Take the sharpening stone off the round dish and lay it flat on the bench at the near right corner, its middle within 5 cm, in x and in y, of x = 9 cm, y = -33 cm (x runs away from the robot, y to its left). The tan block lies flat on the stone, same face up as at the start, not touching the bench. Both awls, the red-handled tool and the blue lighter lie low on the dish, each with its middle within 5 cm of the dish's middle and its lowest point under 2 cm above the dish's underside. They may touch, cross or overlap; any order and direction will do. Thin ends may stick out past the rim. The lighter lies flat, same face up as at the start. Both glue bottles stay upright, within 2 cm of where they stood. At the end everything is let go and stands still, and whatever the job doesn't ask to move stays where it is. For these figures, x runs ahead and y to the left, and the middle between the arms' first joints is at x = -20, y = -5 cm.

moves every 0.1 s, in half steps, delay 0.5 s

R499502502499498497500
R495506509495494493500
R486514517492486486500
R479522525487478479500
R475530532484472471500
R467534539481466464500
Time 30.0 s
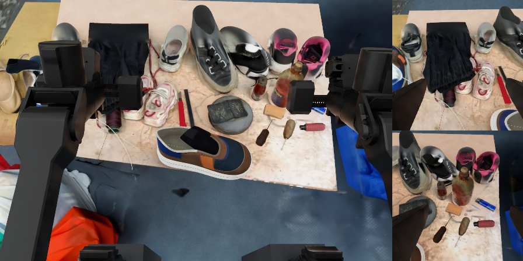C563 R570634344503567575600499497087 L454633348501564577600501497085

R461542542478460461500
R453550543477454460500
R449556543474448456500
R443562541475446454500
R439568539475442454500
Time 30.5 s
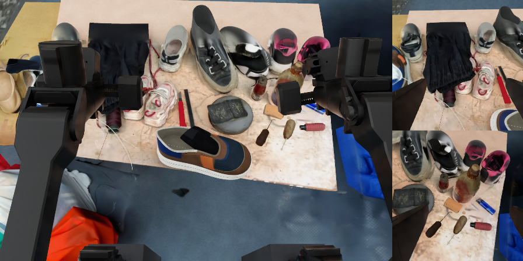C563 R565640351502575566596481519087 L454633348501564577600501497085

R435572535472440455500
R436574529472440455500
R436572521475440459500
R437574518476442461500
R443570512478446465500
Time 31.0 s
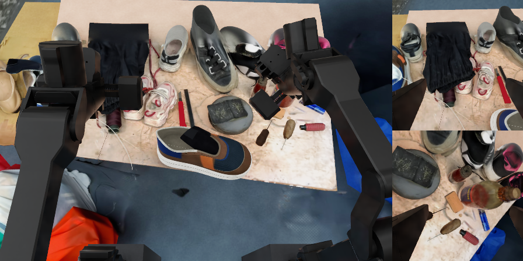C563 R552655361505586550565459564087 L454633348501564577600501497085

R450562507481450469500
R454554504482456474500
R464544503485464478500
R475534500490474485500
R485518498495486493500
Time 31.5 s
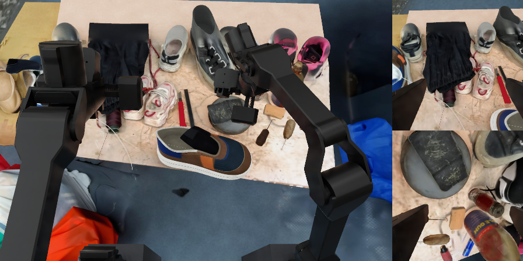C563 R536675366514593534508465593087 L454633348501564577600501497085

R494504499497494496500
hold
hold
hold
hold
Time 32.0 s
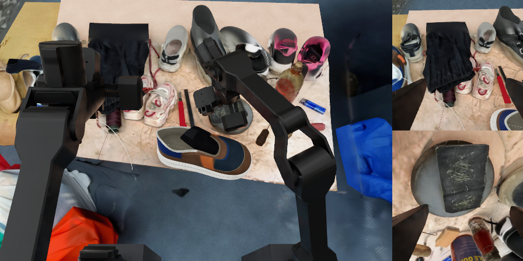C563 R528685366519594527477477595087 L454633348501564577600501497085

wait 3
R500510504493500496500
R501520510485500494500
R501526510481500494500
R505526507479500493500
R500526509482498495500
R501528507487498495500
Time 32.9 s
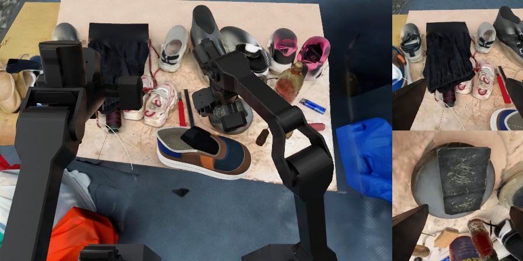C563 R528685366520594526476479595087 L454633348501564577600501497085

R501530507489500496500
R502524505490500497500
R501518503
R501524498
R498528499
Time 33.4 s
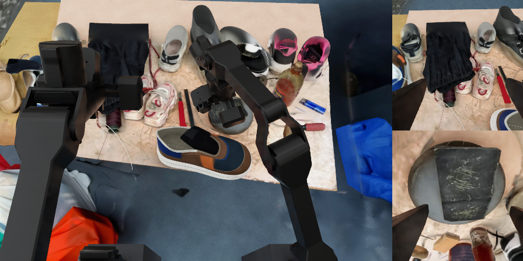C563 R528692368525596511475496597087 L454633348501564577600501497085

R498516499
R500506500498500499493
R498504499498500499493
R497502501500500500476
R500502500500500500480
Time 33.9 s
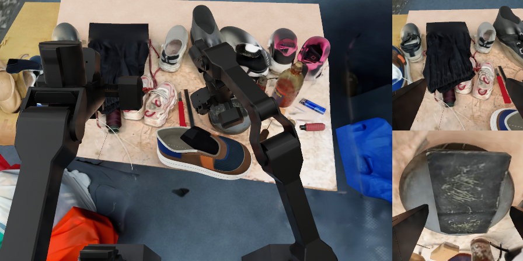C563 R529698369527596507475500597087 L454633348501564577600501497085

R500500500500500500488
R501500498498500499491
R501498498502500501491
R500494500505500503491
R500486500511500504490
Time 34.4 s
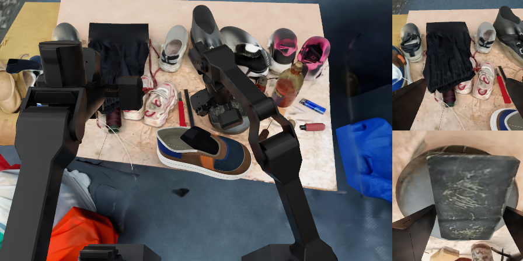C563 R529699369527596507475500597067 L454633348501564577600501497085

R499474497518500505490
R502472492519500506490
R502474488518500508490
R502474485518500508490
R502476485517500507490
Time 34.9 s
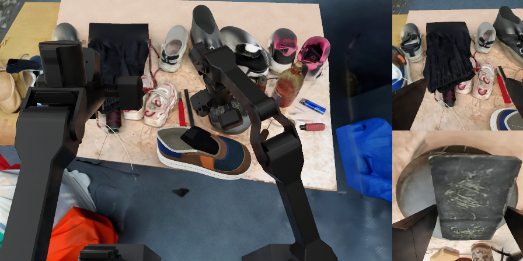C563 R529698369526596510474497597066 L454633348501564577600501497085

R502486492510500503490
R499496497
hold
hold
hold
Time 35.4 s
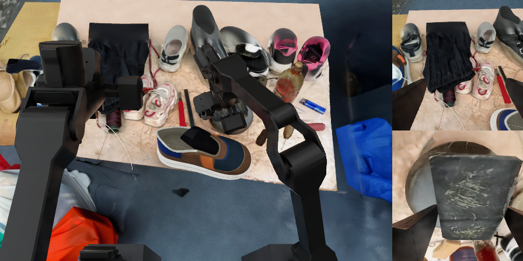C563 R529691366520595526475480595066 L454633348501564577600501497085

R519500495497508501490
R571504480493526501490
R633510450487550502490
R674512418482570504490
R684514387476582505490
R668514367476586505490
R635512360479578504490
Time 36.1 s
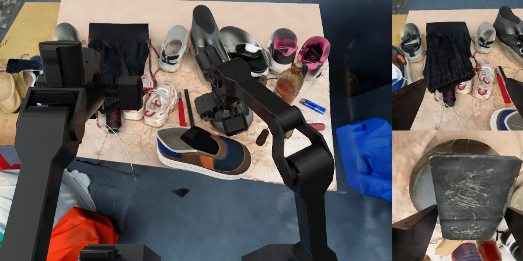C563 R534691364521595524481480596066 L454633348501564577600501497085

R595510379485564503490
R552506419490540501490
R518504467496516500490
R502502492
hold
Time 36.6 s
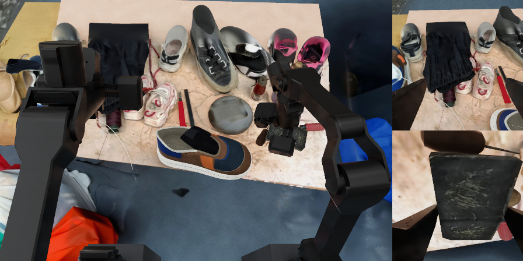C563 R576693337524597490548497588066 L454633348501564577600501497085

hold
hold
hold
hold
R500512500
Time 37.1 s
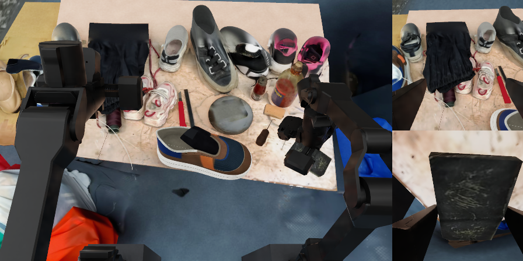C563 R582693327522596482562500578066 L454633348501564577600501497085

R500524500
R500530500
R500528500
R500524500
R500522500
R499514502
R500508500
R503502504500500500519
R504500505500500500519
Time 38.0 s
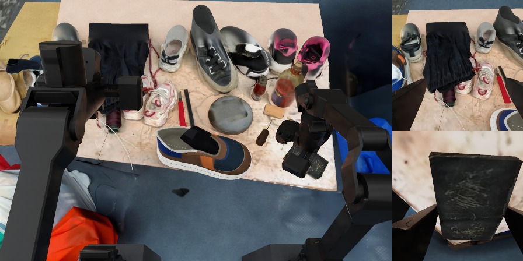C563 R582699326522596482562500579066 L454633348501564577600501497085

R503498504500500500514
hold
R500496500
R502494501
R502484501503500499500
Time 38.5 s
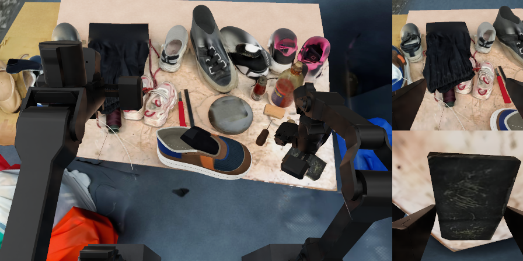C563 R582701327522596483562500579088 L454633348501564577600501497085

R503474502505500498500
R502482501
R508484502503500499500
R514480503504500500500
R519476506505500498500
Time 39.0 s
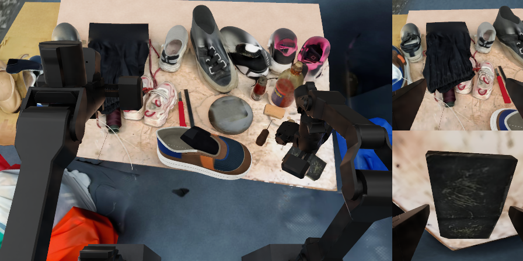C563 R583700327522596483562500579084 L454633348501564577600501497085

R518480505
R510486503503500499460
R508492502503502499460
R503496502500500500469
R502498501500500500491
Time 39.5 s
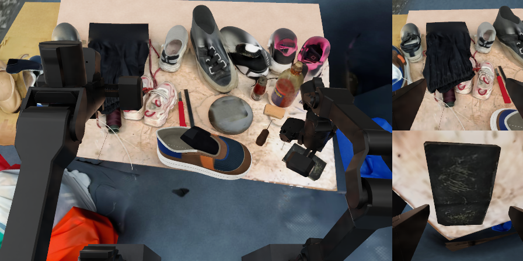C563 R585695328522597487562497578084 L454633348501564577600501497085

R500498500500500500508
hold
hold
hold
hold
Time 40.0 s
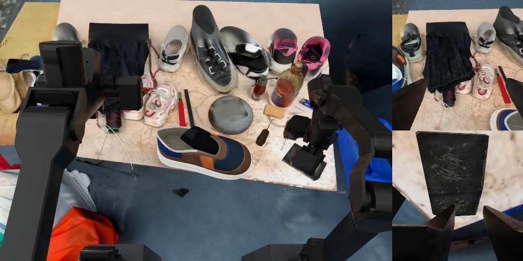C563 R587693328523597487562496578041 L454633348501564577600501497085

R500502512503500504500
R498504540506500515500
R500504578514498528500
R505502610524494539500
R515500630530492544500
R526496638537490545500
R537492628539488540500
